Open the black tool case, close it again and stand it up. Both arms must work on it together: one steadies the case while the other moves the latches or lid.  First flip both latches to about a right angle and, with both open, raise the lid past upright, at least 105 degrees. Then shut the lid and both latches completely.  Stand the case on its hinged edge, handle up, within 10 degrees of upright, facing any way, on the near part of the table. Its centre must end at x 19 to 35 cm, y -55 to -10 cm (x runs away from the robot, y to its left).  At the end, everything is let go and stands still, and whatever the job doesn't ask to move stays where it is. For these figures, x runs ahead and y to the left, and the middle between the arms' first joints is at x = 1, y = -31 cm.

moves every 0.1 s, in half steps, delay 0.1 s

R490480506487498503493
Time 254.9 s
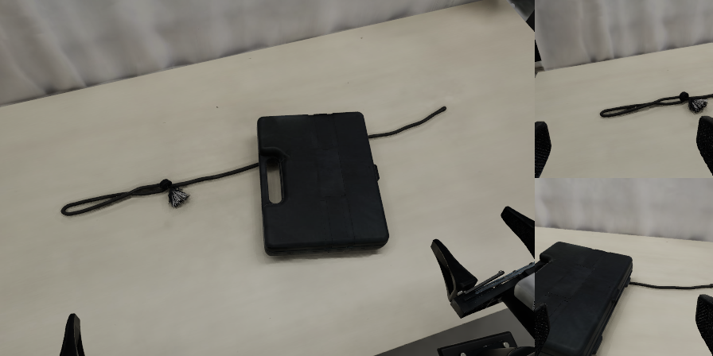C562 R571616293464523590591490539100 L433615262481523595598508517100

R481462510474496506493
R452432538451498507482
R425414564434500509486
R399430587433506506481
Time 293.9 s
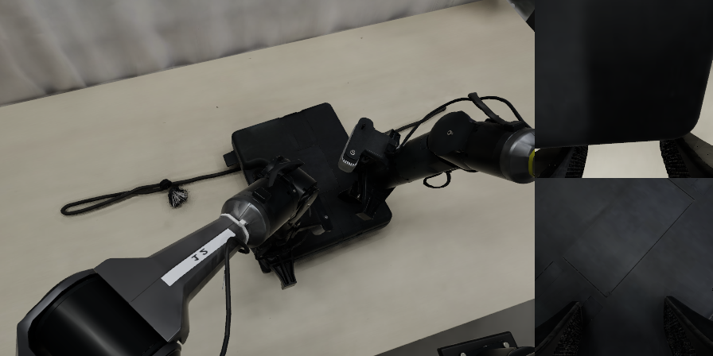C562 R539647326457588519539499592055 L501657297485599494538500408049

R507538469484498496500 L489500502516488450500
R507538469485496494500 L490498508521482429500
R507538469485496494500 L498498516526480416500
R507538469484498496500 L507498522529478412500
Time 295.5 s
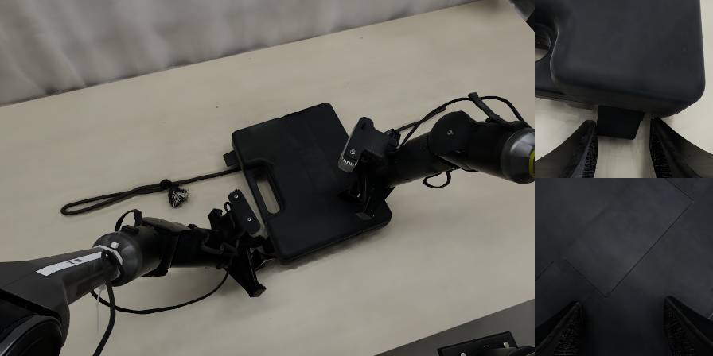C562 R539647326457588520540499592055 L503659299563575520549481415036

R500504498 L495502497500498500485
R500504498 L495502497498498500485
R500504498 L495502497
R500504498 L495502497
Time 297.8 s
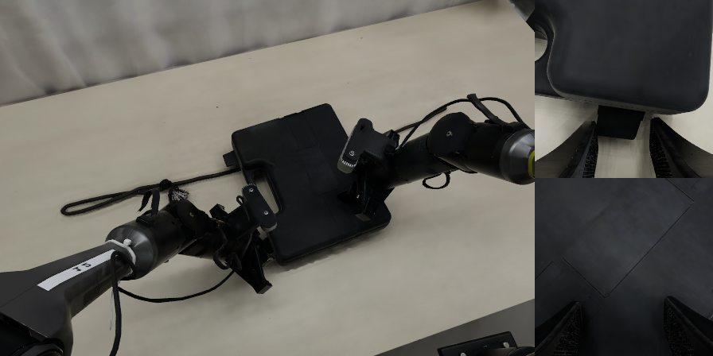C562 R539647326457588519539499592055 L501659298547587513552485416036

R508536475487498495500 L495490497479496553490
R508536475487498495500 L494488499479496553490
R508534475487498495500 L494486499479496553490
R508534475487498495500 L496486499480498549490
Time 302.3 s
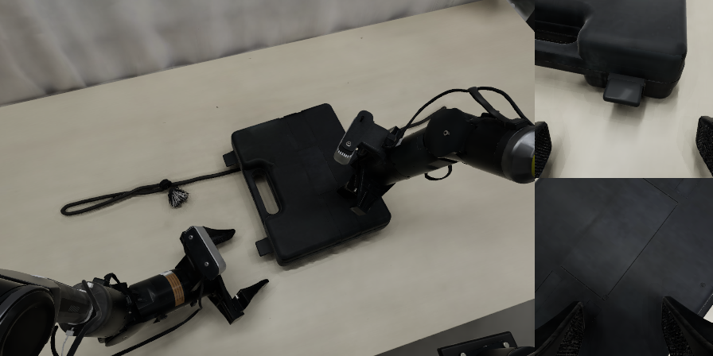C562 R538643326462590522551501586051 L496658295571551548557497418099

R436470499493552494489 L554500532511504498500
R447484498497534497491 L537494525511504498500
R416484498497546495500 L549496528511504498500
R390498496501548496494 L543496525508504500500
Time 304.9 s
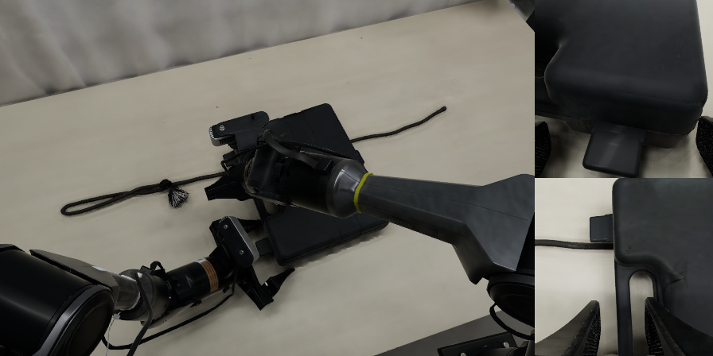C562 R497640325484588545593498537030 L506661301571551548556499417099

L518486511507504498493
L516484510509504498493
L516486510509504498486
L516486510508504500486
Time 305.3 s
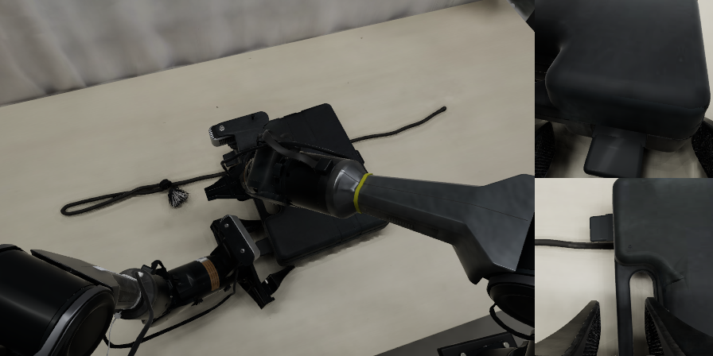C562 R497640325484588545593498537030 L506661301571551548556499417091

L516484510509504498486
L516484510509504498493
L516484510509504498493
L516484510509504498493
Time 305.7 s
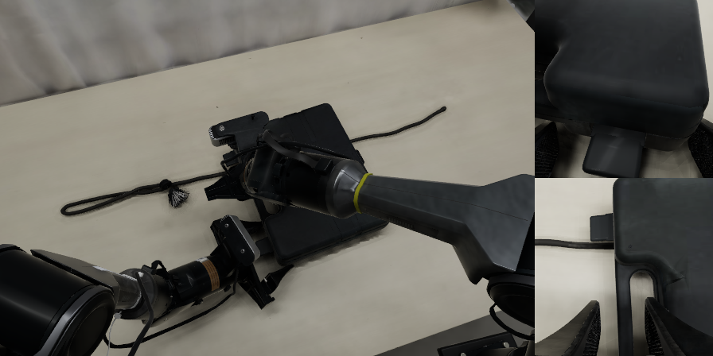C562 R497640325484588545593498537030 L506661301571551548556499417088

L516484510509504498490
L516486510509504498490
L515486508507504498490
L511486507507502498490
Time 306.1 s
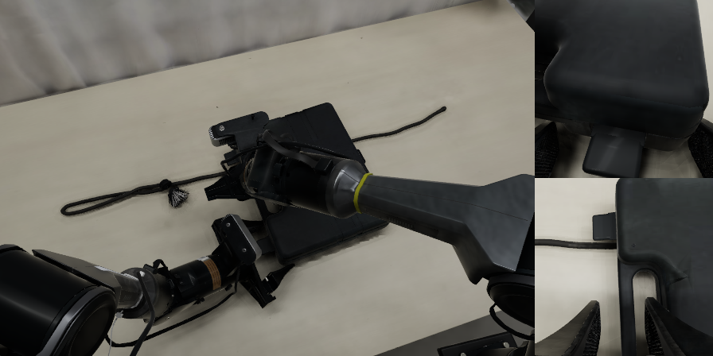C562 R497640325484588545593498537030 L507661302571551548556499417088

L509486506507502498490
L509486506507502498490
L509488506507502498490
L509488506507504498490
L509486506507504498490
L507486506507502498490
L507486506507502498490
L507488506507504498490
L507488506507504498490
L507488506507502498490
R500508500 L503494503502502499490
R500516500 L500500498500500500490
R502536500
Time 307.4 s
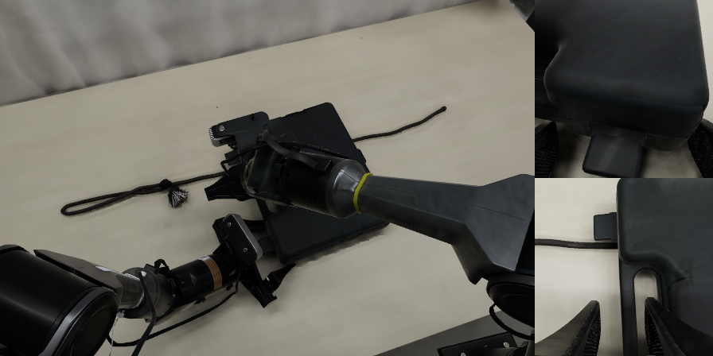C562 R497641325484588545593498537030 L507661302571551548556499417088

R500554500
R500564498
R502564499
R502548499
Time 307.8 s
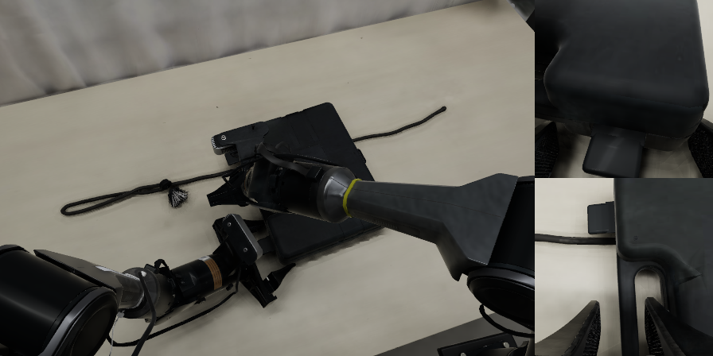C562 R497647325484588545593498536030 L507661302571551548556499417088

R500534498
R500518498
R502510499
R503508497
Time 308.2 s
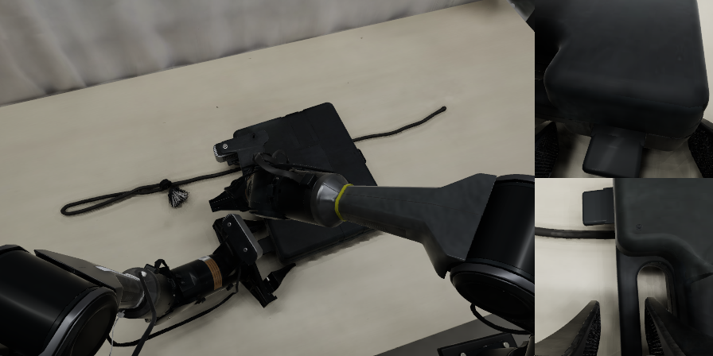C562 R497653326484588545593498536030 L507661302571551548556499417088

R503508497
R503508497
R503508497
R503508497
R505508497
R503506497
R502504499
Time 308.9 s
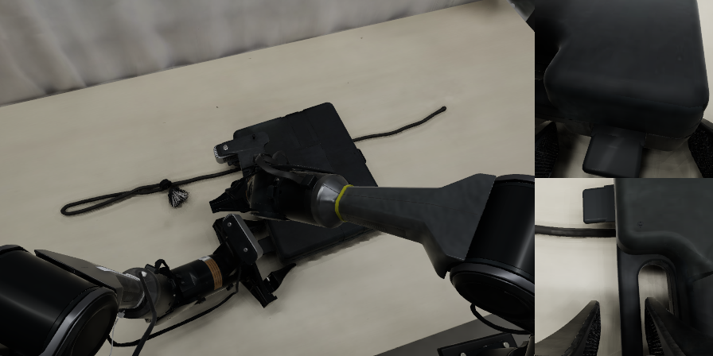C562 R497653325484588545593498537030 L507661302571551548557499418088

hold
R502502500498500500493
R502502499498500500493 L499500498
R500502498500500500486
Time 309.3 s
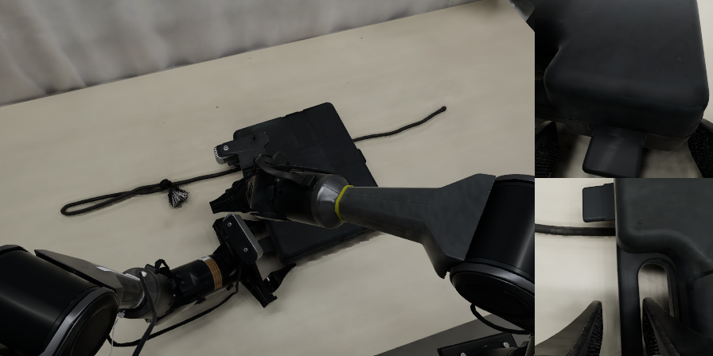C562 R497653325484588545593498537025 L507661302571551548557499417088

R500500498500500500486
R498500500500500502489
R497500497500498502491
R497500497500498502495
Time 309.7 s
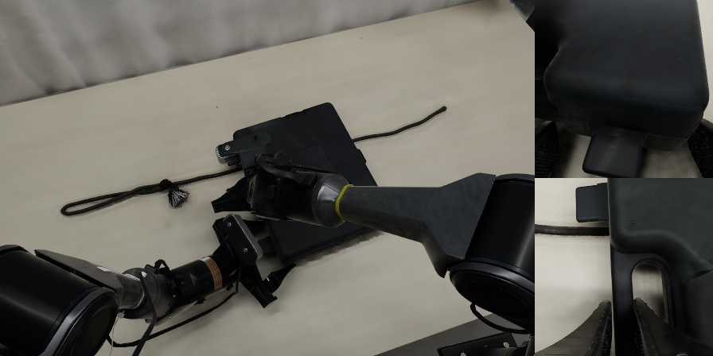C562 R498654325485588545593497536014 L507661302571551548557499418088

R497500497500498502495
R497500497500498502495
R497500497
R497500497
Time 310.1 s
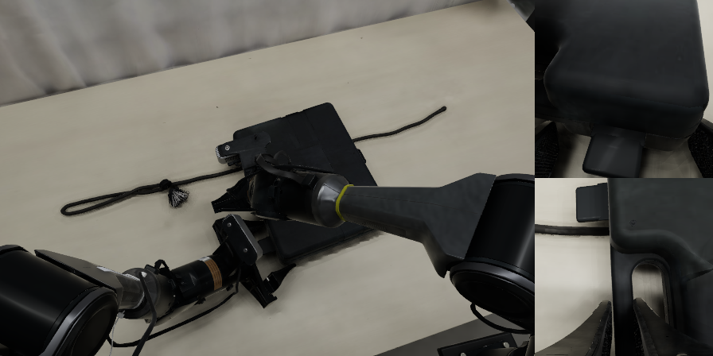C562 R498654325485588545593497536014 L507661301571551548557499418088

R496500499
hold
hold
hold
R496500499500500502515
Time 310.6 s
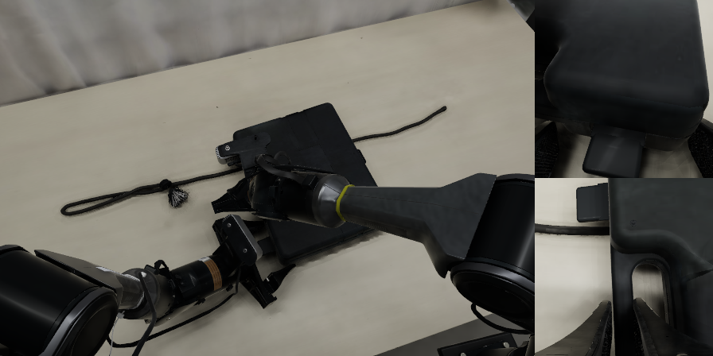C562 R498654325485588545593498537014 L507661301571551548557499418088

R496500499500500502515 L499500498
R498496500500500500510
R504494499
R506494499
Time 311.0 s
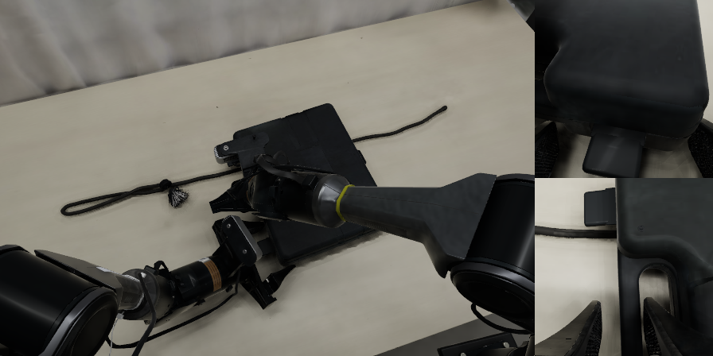C562 R496653325482588545593499538028 L507661301571551548556499417088

R506494499
R506494499
R506494499
R506494499
R506494499
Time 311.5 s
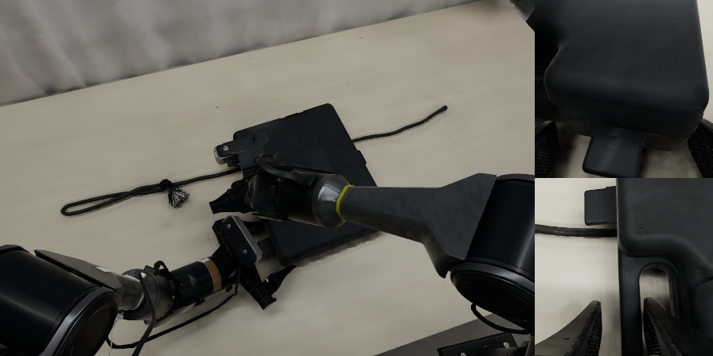C562 R496653325483588545593499538028 L507661301571551548556499417088

R504494501500502500493
R501494502500502500493
R501494502500502500486
R500494502500502500487
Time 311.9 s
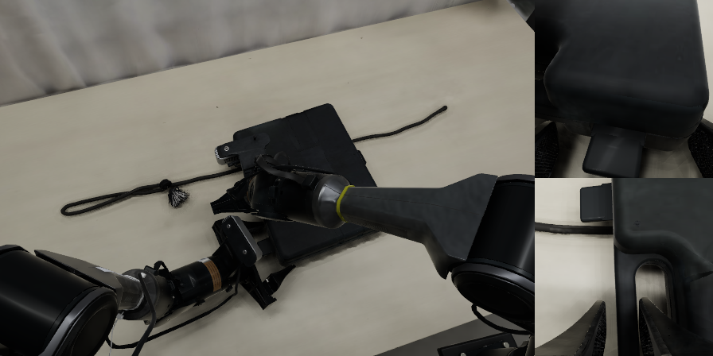C562 R497653325484588544593498537019 L507661301571551548556499417088

R497494503500500502490
R495494503500500502491
R495494503501500502495
R495494503501500502495
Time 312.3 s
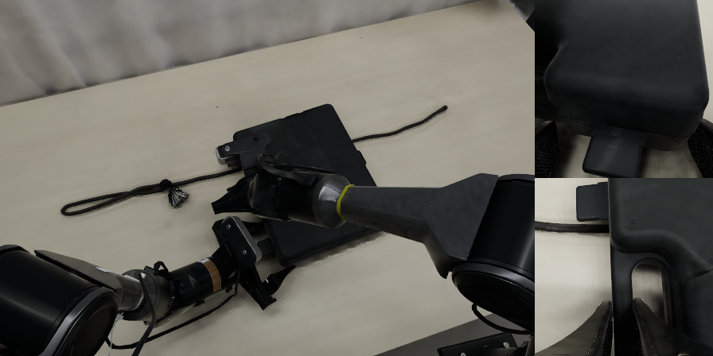C562 R498653325485589544593498537013 L507661301572551548556499417088

R495494503501500502495
R495494503
R495494503
R497494503
R495494503
R497494503
R497494503
R497494503
R495494503
R495494503
R497496503
R497494503
R497494503
R497484503498500508490 L494518492494500507490
R497474503497500514490 L485536484489500512490
R501446502491498529490 L478552478484498517490
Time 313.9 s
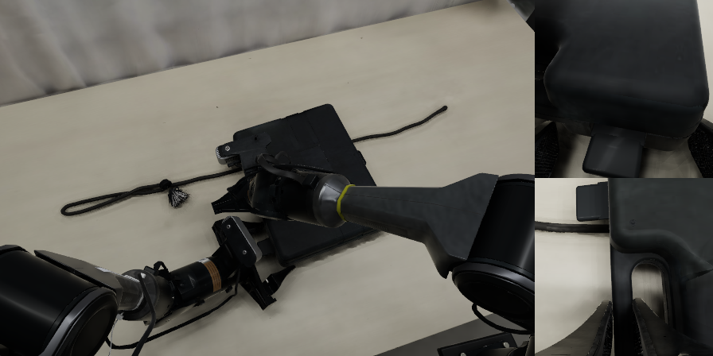C562 R498653325484589544593499537013 L507661301571551548556499417088

R506418501486498542490 L472570471478498522490
R513398505484498550490 L474566473481498520490
R519394509483498552490 L475562475481498518490
R524398512483498552490 L475562475481498518490
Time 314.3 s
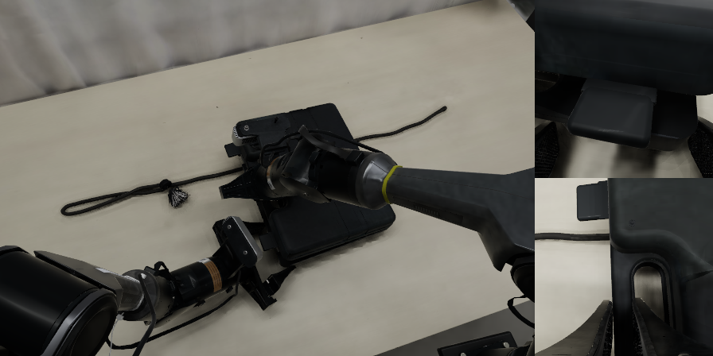C562 R499645325469588537591517537013 L507661301571551548556500417088

R530400513483500552490 L475562475481498518490
R537404517483500552490 L473562475481498518490
R543406519483500554490 L475562475481498518490
R548410522483502554490 L475558475481498518490
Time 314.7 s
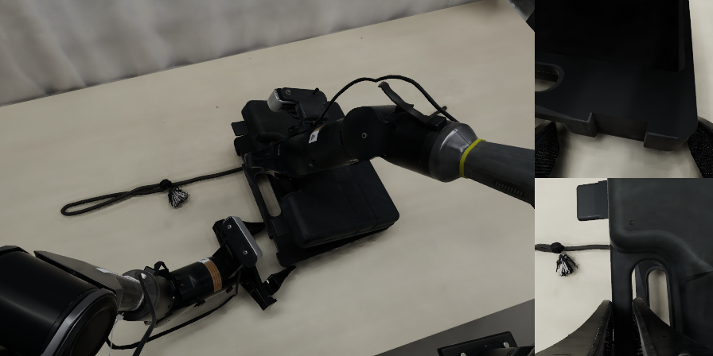C562 R504630326444578525581547534013 L507661301571551548556500417088

R554412525483502554490 L475560475481498518490
R555420528483502552490 L475560475481498518490
R557428528484502550490 L475558475481498518490
R545444525487504538490 L475560475483498519490
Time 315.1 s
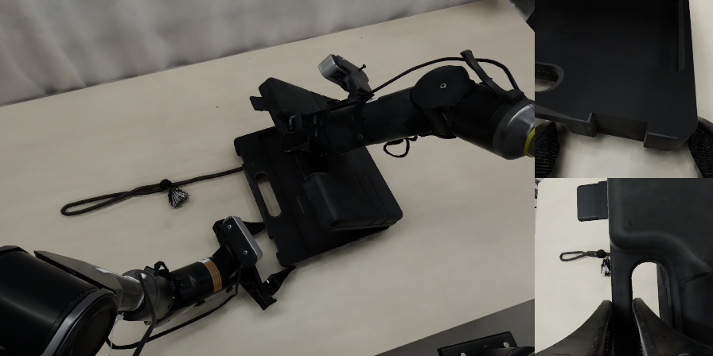C562 R512618329424563517565570529013 L507661301571551548556499417088

R534456523491506529490 L475560475483498519490
R515476516497508512518 L475558475483498519490
R502488509501508502518 L475558475481498518490
R496488507506508491517 L475560475481498518490
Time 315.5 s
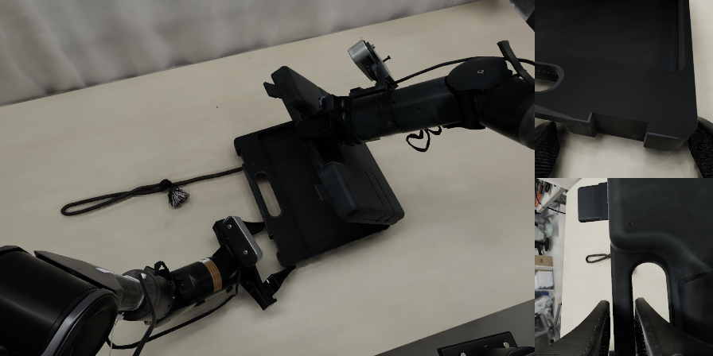C562 R517614331418555516557578526022 L507661301571551548556499417088

R495494505511508482505 L475560475483498519490
R494496501520506462511 L475560475483498519490
R494494501528508445510 L475558475483498519490
R495496503534510436514 L475558475483498519490
